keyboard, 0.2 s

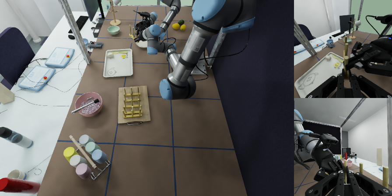R -87 716 1144, -46 1 -89, -89 2 46, 8. L -89 767 1137, -46 64 61, 80 0 60, 18. Camera 1015, -1 82 57, 100 1 0

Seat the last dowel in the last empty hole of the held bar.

R> d1 x8 L> x18
